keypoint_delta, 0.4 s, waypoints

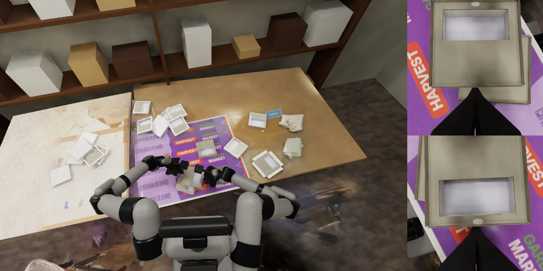R -24 1164 468, -49 86 13, 27 0 96, 0. L -157 1156 505, 50 86 -12, -25 1 -97, 0. Camera 1212, -2 83 55, 100 3 0

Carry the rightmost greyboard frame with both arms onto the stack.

R464502488495497504496497504 L477506489503497495505497495
